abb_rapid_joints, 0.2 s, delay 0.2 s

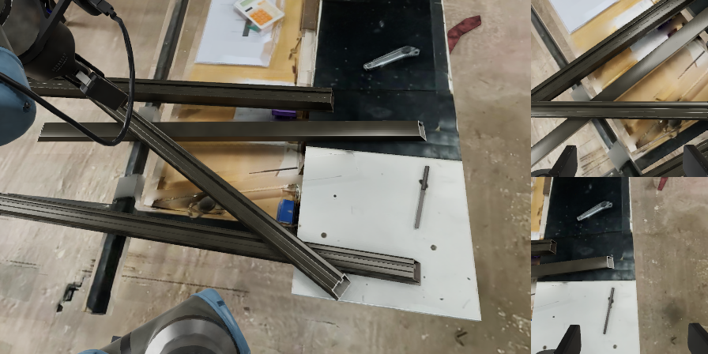R joints -74 -54 -111 -78 84 15, 374 -314 434, 48 1 -88, -2 -100 -2, 88. L joints -53 -64 -117 -74 76 68, 413 312 334, 36 -6 -93, -52 -84 -15, 88. Camera 71 0 759, 44 10 -89, 12 -99 -6
T_ROB_R: MoveAbsJ [-74.1,-54.2,-111.1,-77.6,84.2,15.1], vmax, fine, tool0;
T_ROB_R: g_MoveTo 87.6;
T_ROB_L: MoveAbsJ [-53.0,-63.8,-117.3,-73.6,76.5,68.0], vmax, fine, tool0;
T_ROB_L: g_MoveTo 87.5;

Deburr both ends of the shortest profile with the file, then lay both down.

T_ROB_L: MoveAbsJ [-59.8,-72.8,-123.2,-62.4,80.6,93.3], vmax, fine, tool0;
